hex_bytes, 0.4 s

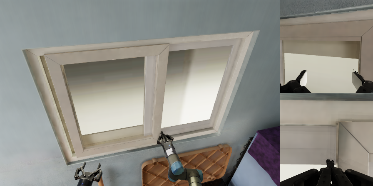R 167 1051 949, -23 0 97, -97 0 -23, 0. L -284 992 655, 11 0 99, -99 0 11, 87. Camera 1750, 0 58 81, 100 0 0

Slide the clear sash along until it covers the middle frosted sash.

7FD8C4800800800800FFF800800800800800800001
